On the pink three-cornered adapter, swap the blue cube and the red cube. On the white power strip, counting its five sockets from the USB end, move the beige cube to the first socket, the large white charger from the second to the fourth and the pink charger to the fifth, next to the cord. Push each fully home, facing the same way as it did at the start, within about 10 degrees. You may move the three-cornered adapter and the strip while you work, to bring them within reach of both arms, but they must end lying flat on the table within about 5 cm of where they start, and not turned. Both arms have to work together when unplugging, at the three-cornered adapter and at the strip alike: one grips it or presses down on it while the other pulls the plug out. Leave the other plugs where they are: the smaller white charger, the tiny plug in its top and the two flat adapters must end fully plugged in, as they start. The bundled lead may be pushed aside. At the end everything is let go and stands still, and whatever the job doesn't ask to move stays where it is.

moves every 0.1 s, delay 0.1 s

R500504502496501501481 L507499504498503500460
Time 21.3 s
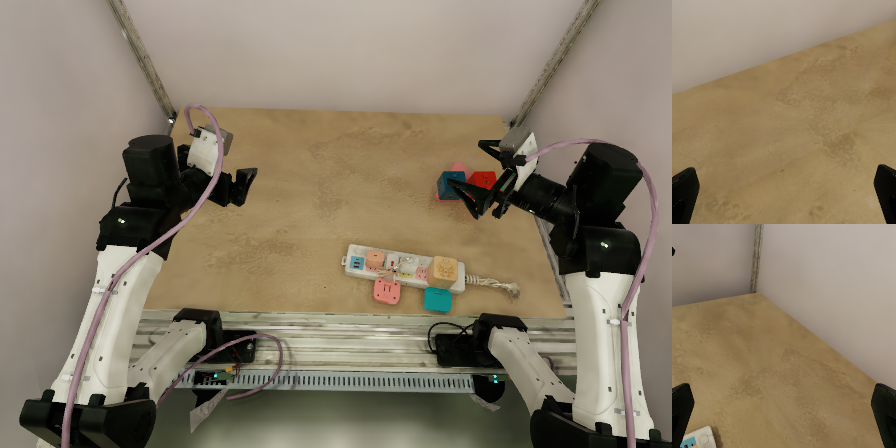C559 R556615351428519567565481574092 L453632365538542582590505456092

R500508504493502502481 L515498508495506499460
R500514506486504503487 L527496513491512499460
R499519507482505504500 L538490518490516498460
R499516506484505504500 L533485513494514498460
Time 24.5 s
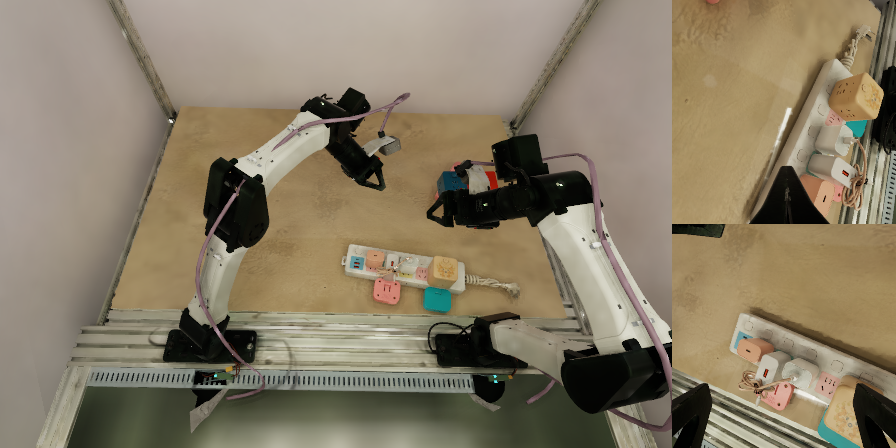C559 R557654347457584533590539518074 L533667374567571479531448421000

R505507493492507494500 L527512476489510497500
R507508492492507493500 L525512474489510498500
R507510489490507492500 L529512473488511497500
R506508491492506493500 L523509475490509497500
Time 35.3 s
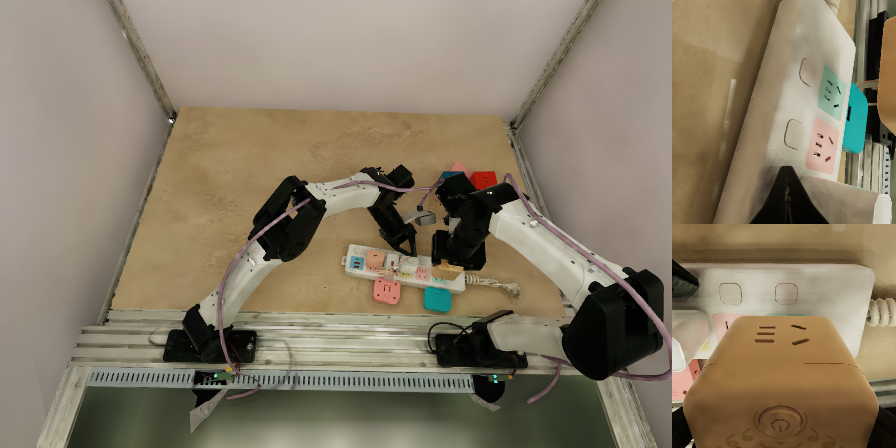C559 R567685333499600498599500484058 L554700346558563448514429431000

R498488508504498500490 L496476523494498497500
R497490518509495500490 L483475524491496494500
R496496527513492500490 L472474522488494492500
R497502528513491499490 L473471514488494491500
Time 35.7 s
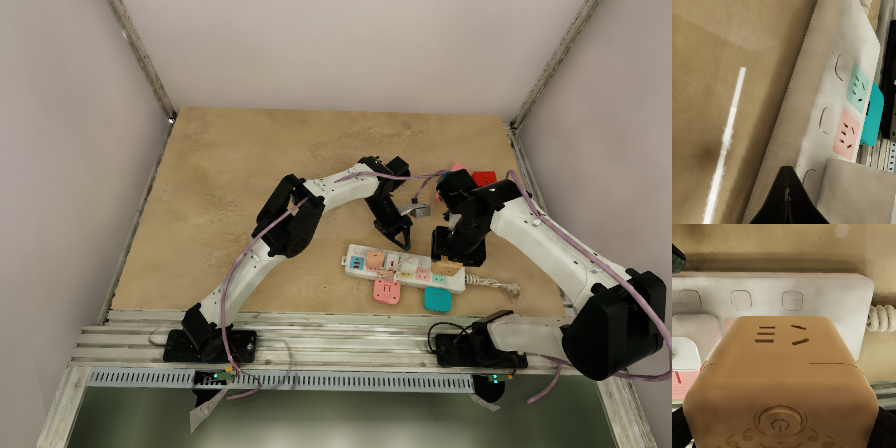C559 R566683335498600501599502485058 L549702353555566449523430433000

R496506534516490499490 L473465505487494488500
R497509537517490499490 L478454500488494483500
R497511538518489499490 L480447499489493480500
R497514541519488499490 L479446503491492479500
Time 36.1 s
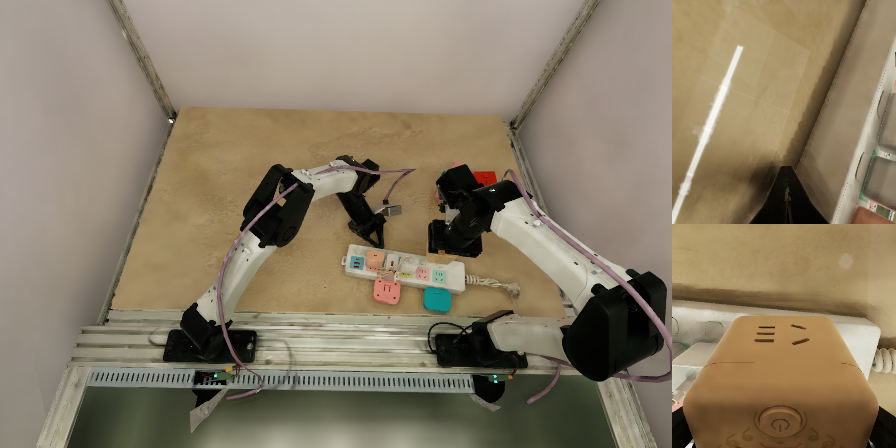C559 R565683343496599513600505493058 L533708356553564445534424445000

R496514546522487499490 L479448507491491479500
R496511541519489499490 L489450506493493479500
R495511546521489499490 L496451505494494479500
R493510550523488499490 L500451504495494480500
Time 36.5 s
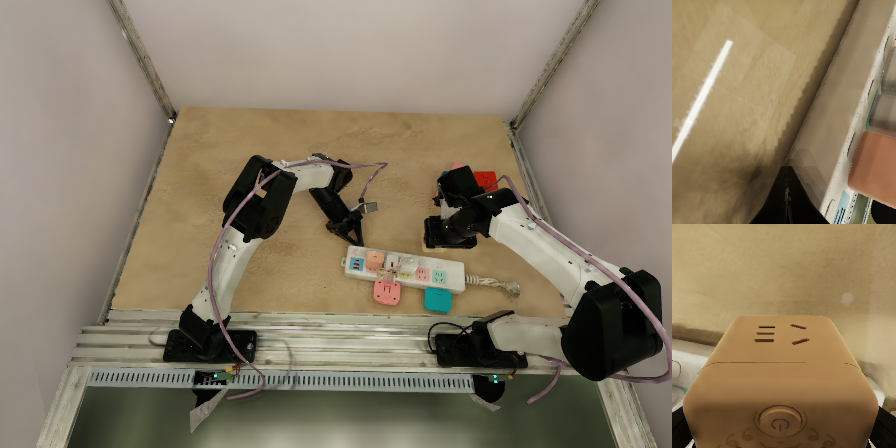C559 R564686351493596527600507504058 L521707357559559444538419455000

R493514556526486499490 L507451503497495480500
R492514559527485499490 L512451505498496481500
R491513558528486499490 L517452506499497482500
R490510554526487500490 L520453506500497482500
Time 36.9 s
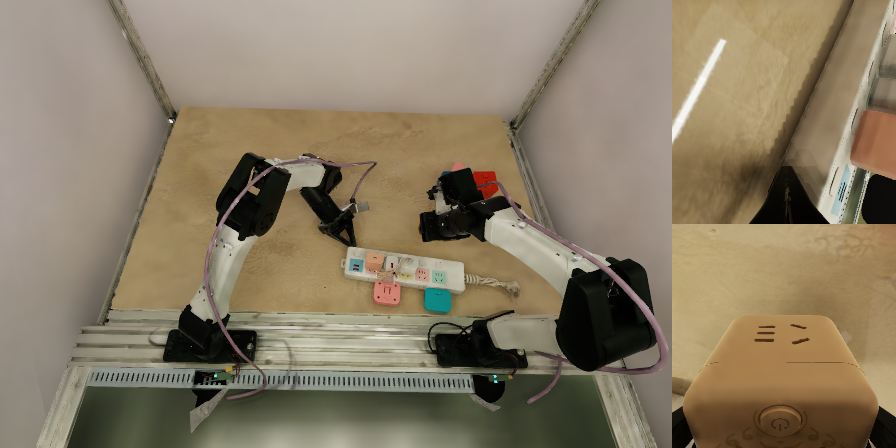C559 R563691363489590542599505515058 L517706356561556444537417458000

R489506546523488501490 L520453506499497482500
R491506535518491502490 L520453506500497482500
R492507525514494502490 L519455506500497483500
R493510517511495502490 L518461506500497485500
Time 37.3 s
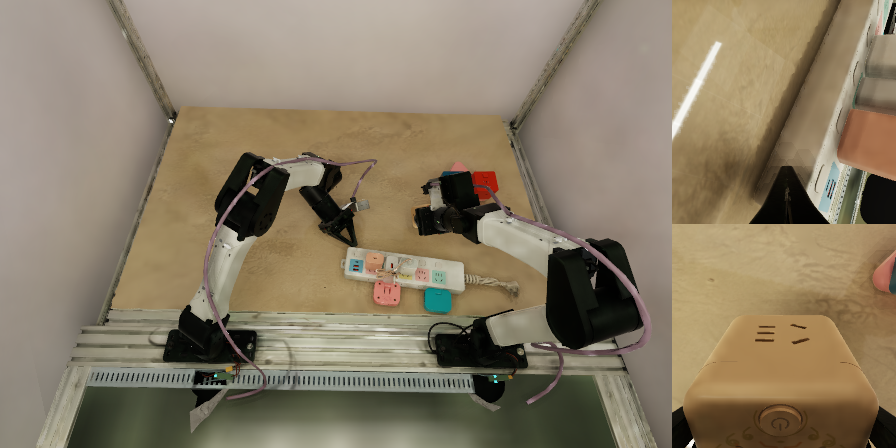C559 R562696372486583554597501524058 L517703356563554444535416458000

R494511512508496501490 L515472505499498487500
R495508510507497501490 L511485502497498491500
R495507510506498501490 L507495499496499494500
R496507509506498501490 L504500498496499497500
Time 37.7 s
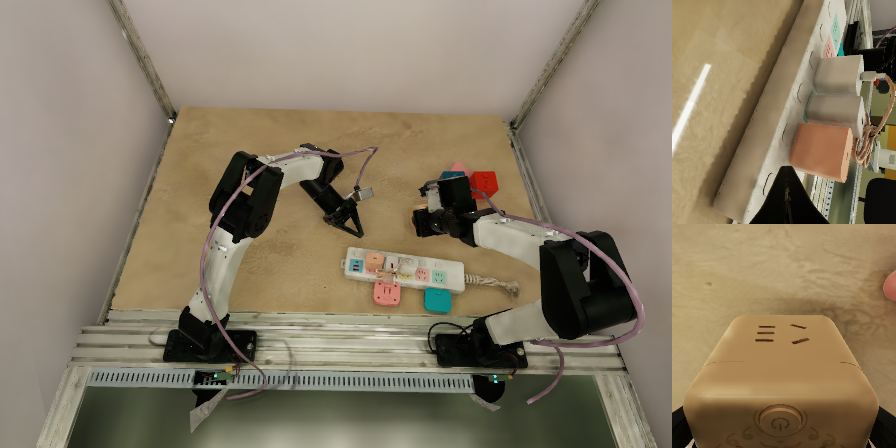C559 R562699374484581556597501526058 L521694358569549446527414456000

R496507508505498501490 L502503498497499498500
R497507506505498501490 L500505499
R497505506505498501490 L500506499
R497505506505498501490 L499507499
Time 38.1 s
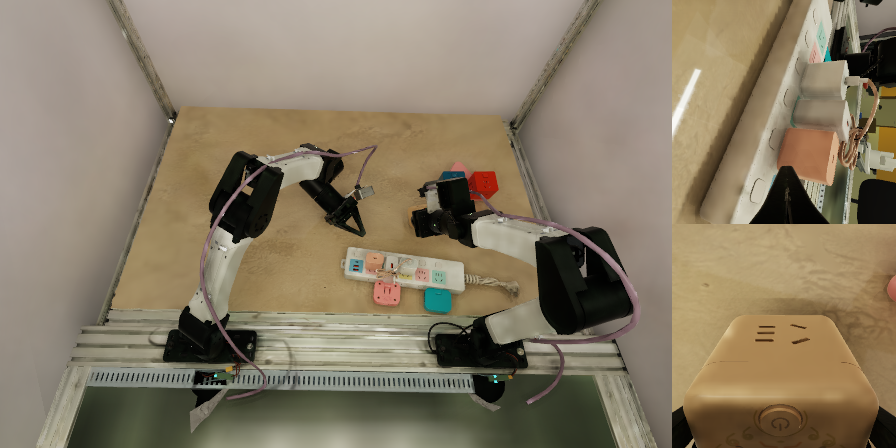C559 R561700375484581557597501526058 L522692358571545446524412459000

R497506506505499501490 L499508499
R497506505504499501490 L498508499
R497504505504499501490 L498508498
R497504504504499501490 L498507498
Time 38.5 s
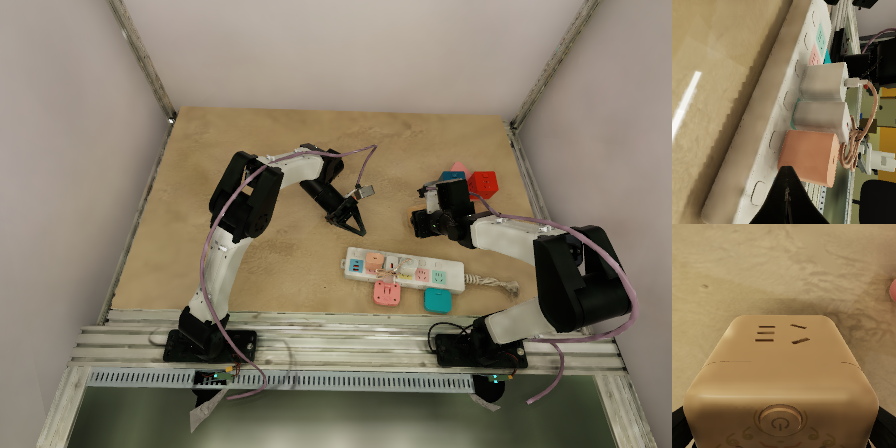C559 R561701375484580558596501526058 L522692358571545446523412458000

R497504504504499501490 L498506498
R497504504504499501490 L499504499
R498503503503499501490 L499502500
R498503502
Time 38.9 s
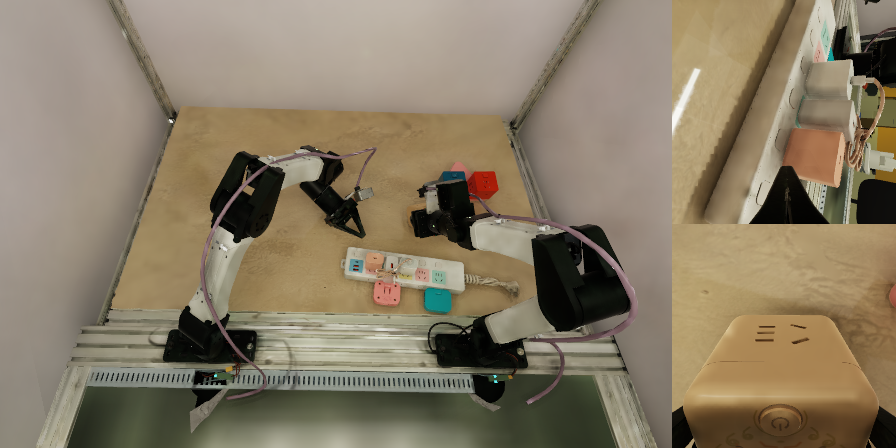C559 R561701376483578560596501526058 L522694358571545446524412459000

R499503500
R499503499
R500503497
R500503497
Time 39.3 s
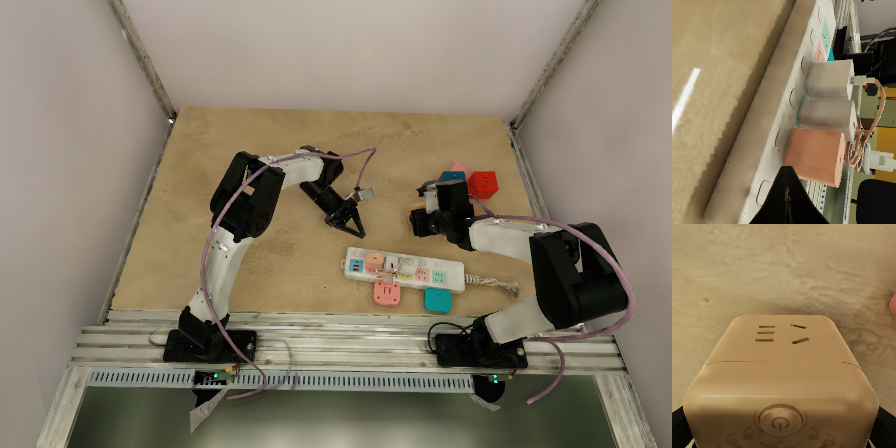C559 R561701377482577562596501527058 L522694358571545446524412459000

R500503496
R500503497
R500503497
R500503497
R500503497
R500502498499500500516
R501500499500500500516
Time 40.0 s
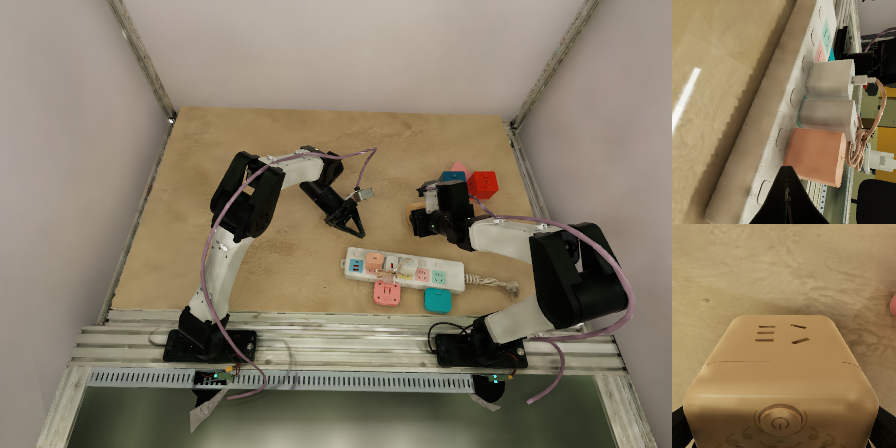C559 R561701377482577562596500527058 L521694358571545446525412459000

R500500499500500500515
R500497502
R501484498
R504475492
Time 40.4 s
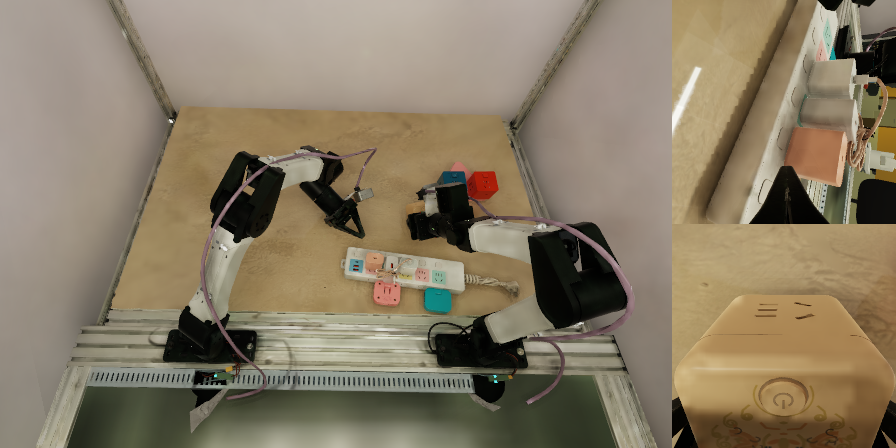C559 R561703375482579559596501527073 L521694358571545445525412459000

R504460480502498499500
R501445473503495499500
R492446473500488496500
R483453475496482493500
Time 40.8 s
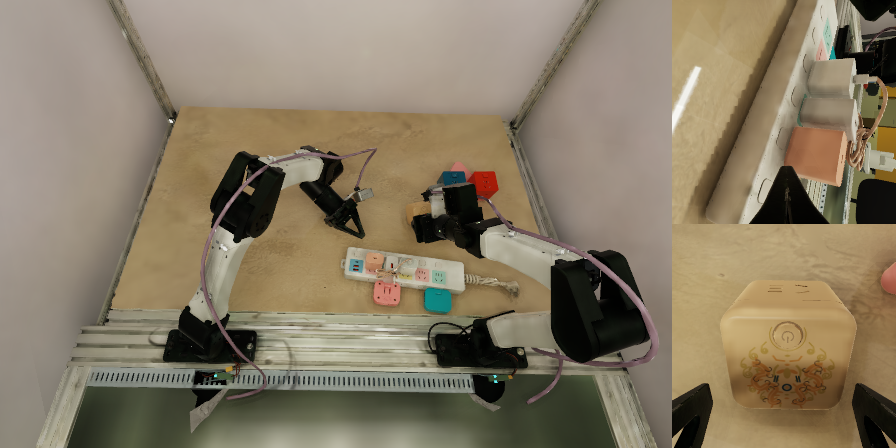C559 R562695369481579559596501529073 L521694358570545445525412459000

R474463480493477491500
R471470480492475490500
R473477478493474490500
R473482478493474490500
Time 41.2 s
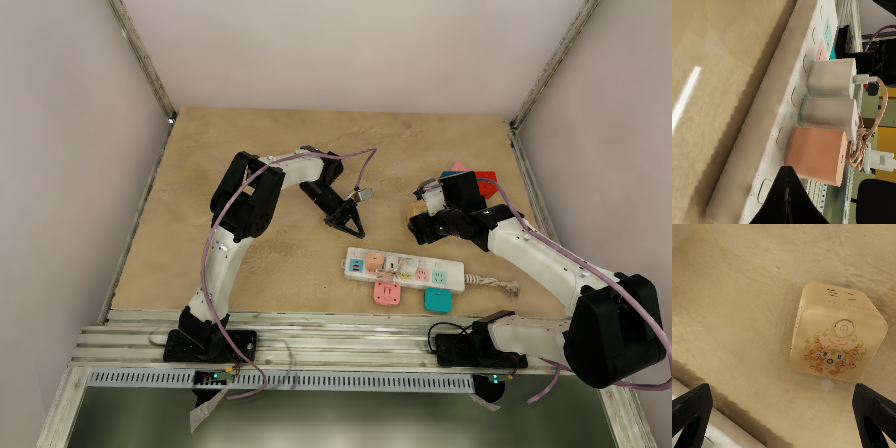C559 R555685362476584549588497548073 L521694358570545445525412459000

R473486479493473490500
R472487481494473491500
R471487482495473492500
R471488482496473492500
